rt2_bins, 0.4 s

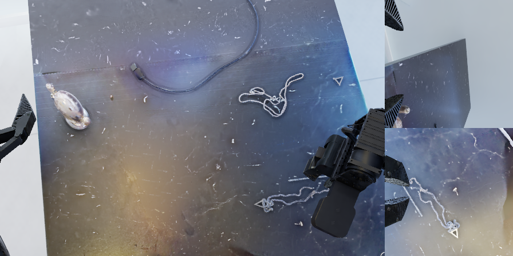R 330 -226 47, 0 1 -100, 59 81 1, 19. L 588 328 117, 92 -27 -29, -29 -96 0, 95. Camera 206 40 899, 30 -5 -95, -17 -99 0

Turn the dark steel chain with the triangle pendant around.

0 125 138 128 128 128 187 201 128 128 128 128 128 128 0
